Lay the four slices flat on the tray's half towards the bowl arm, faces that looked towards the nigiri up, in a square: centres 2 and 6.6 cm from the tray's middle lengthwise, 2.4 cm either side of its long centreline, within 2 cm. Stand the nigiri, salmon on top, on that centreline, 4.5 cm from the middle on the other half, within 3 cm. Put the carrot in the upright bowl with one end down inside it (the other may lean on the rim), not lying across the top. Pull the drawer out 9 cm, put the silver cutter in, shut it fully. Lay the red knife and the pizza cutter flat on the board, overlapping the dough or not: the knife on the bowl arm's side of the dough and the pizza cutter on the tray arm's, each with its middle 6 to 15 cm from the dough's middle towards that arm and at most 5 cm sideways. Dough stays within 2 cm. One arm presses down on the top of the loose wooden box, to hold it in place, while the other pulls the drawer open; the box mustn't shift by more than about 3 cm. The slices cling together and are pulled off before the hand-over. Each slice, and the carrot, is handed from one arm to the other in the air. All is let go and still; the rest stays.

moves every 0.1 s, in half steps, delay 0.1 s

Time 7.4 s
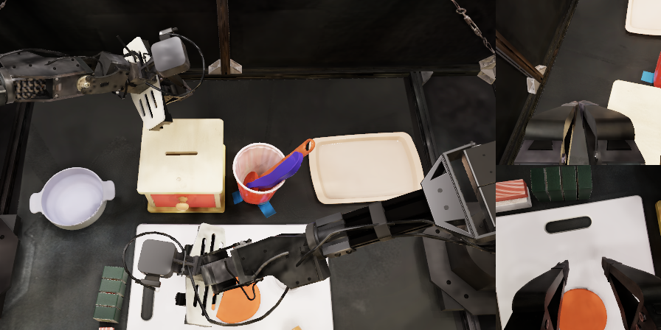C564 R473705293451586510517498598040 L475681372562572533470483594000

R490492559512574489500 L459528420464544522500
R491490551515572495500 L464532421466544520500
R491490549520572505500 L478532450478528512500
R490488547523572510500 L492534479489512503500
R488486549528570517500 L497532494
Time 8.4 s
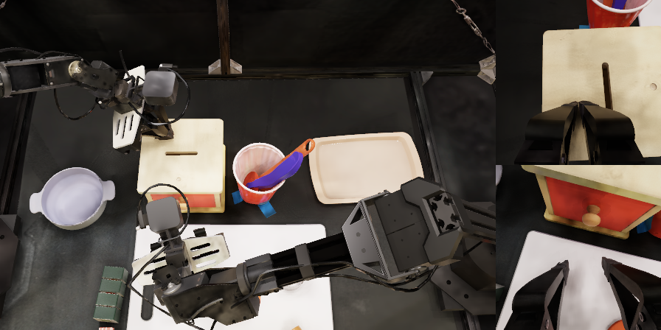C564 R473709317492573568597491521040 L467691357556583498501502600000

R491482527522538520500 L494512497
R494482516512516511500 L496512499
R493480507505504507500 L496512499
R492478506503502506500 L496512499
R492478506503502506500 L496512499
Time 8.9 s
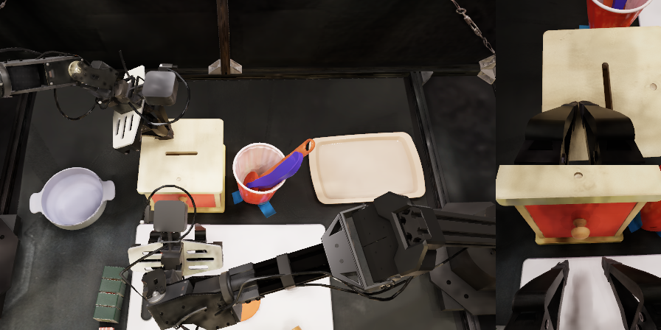C564 R474709321501565576600498501040 L467691357556583498501502600000

R492480506503502506500 L496512499
R493484505 L494514497
R497490503 L496512499
R499492501 L494512497
R500496503 L494512497
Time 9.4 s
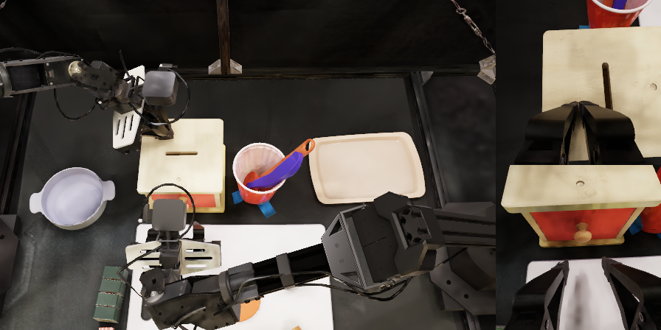C564 R473707322500564577600499500040 L467691357556583498501502600000

R500496503 L494512497
R500496500 L494512497
R500496500 L496512499
R500496500 L494512497
R500496500 L494512497
R500496500 L494512497
R500496500 L496512499
L494512497
R500496500 L494512497
L496512499
L494512497
L494512497
L494512497
L496512499
R500504527 L494512497
R500508554 L494512497
R501508568 L494512497
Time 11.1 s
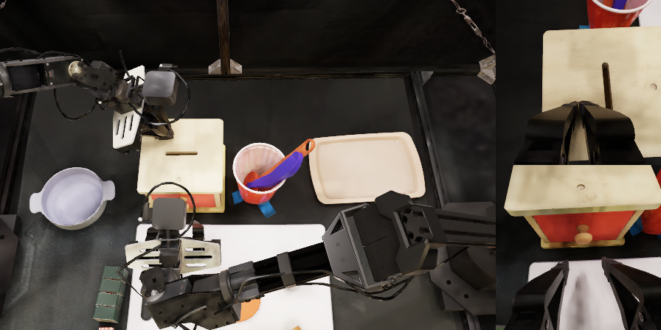C564 R472706323499564577600500501040 L467691357556583498501502600000

R502506572 L494512497
R504504547 L494512497
R504504520 L494512497
R503504506 L494512497
R503504503 L496512499
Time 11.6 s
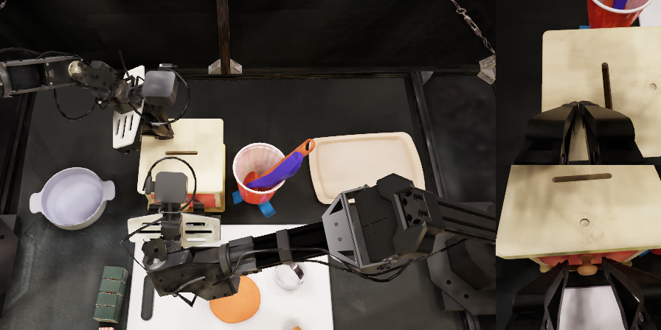C564 R472707333500564577600501499040 L467691357556583498501502600000

R503504503500500497470 L496512499
R503504503500500497470 L494510497
R503504503501500499482 L496510499
R501504501500500500489 L496510499
R503504503500500500489 L494512497
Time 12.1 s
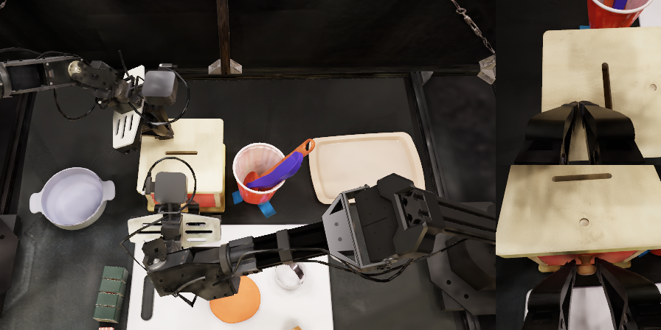C564 R472707333500564577600501500022 L467691357556583498501502600000

R503504503501500499489 L496510499
R502504483 L494510497
R501504463 L494512497
R500504443 L496512499
R501506425 L494512497
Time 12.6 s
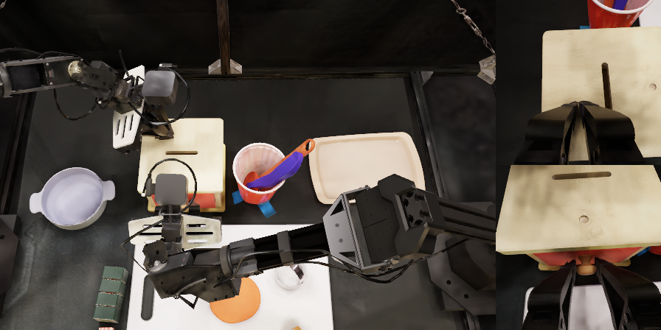C564 R472707331500564577600500500022 L467691357556583498501502600000

R499506421 L494510497
R499506421 L494510497
R499508424 L494510497
R500508422 L494512497
R498508428 L494512497
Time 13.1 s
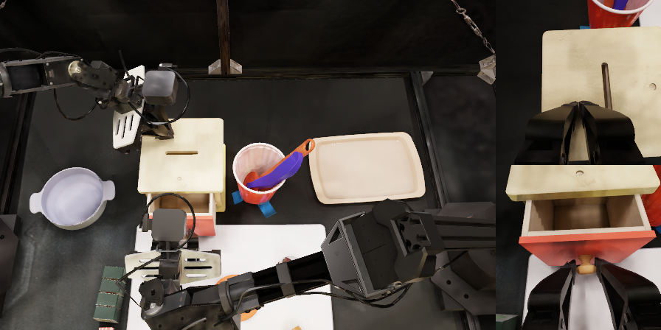C564 R473707317500563577600500500022 L467691357556583498501502600000

R498508434 L494512497
R499510453 L494512497
R499508472 L494512497
R498508485 L494512497
R498510487 L494512497
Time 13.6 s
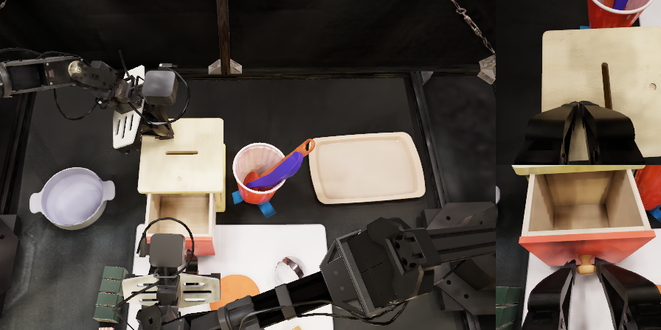C564 R473707309500563577600500500022 L467691357556583498501502600000

R498508487499500501517 L494512497
R498508487499500501517 L494512497
R498508487499500501512 L494512497
R500508492 L494510497
R500506497 L494512497
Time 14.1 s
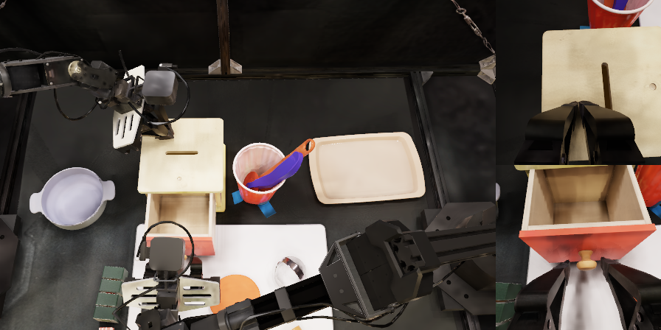C564 R473707307500563577600500500037 L467691357556583498501502600000

L494512497
R502480477499498499494 L494510497
R505458453499498499494 L494512497
R528436428491486495500 L494512497
R550420413483474492500 L494512497
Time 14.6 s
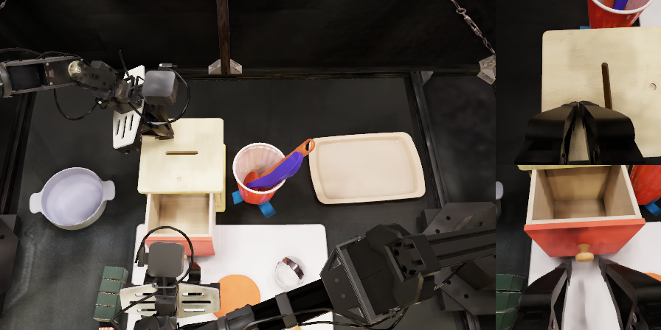C564 R474705303501564577600499500032 L467691357556583498501502600000

R569406412474466493500 L494510497
R580402421473462491500 L494512497
R600420440467456489500 L494512497
R614434458462450485500 L494512497
R626464492458448484500 L494512497
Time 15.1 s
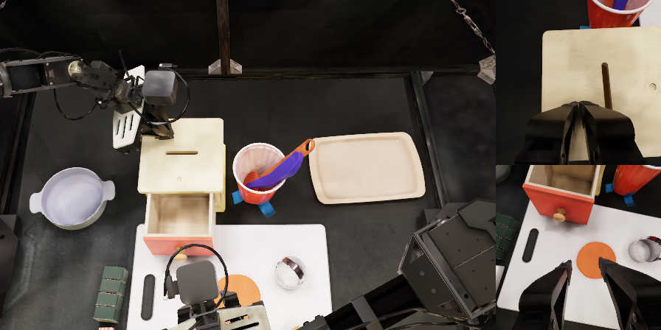C564 R490688284487579560595494529032 L467691357556583498501502600000

R631490519458446484500 L494512497
R623524549461452484500 L494512497
R610546575465458485500 L494510497
R589554581473468489500 L494512497
R576554571477476490500 L494512497
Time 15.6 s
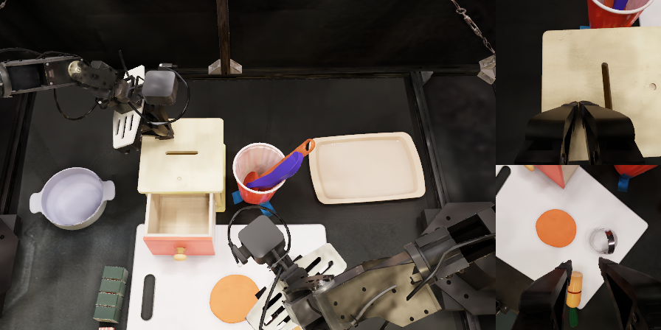C564 R515688290480594528575497566032 L467691357556583498501502600000

R547538540485488492500 L496510499
R526524519493496496500 L494512497
R513516504 L494512497
R509512502 L494512497
R509512502 L494512497
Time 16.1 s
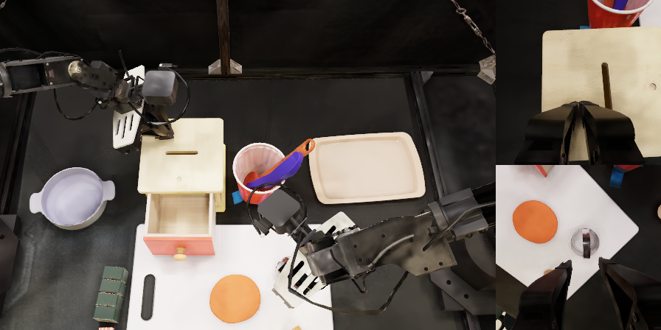C564 R522692296480596518570501572032 L467691357556583498501502600000

R507512504 L494512497
R506508503 L494512497
R503506503 L494512497
R502504504 L494510497
L494512497
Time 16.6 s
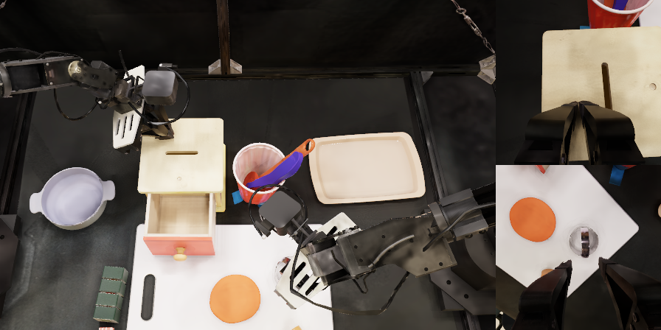C564 R523693296480596518569501572032 L467691357556583498501502600000

L494512497
L494512497
L494512497
L494512497
R493526507 L494512497
R488552516501502499500 L494512497
R487564518 L494512497
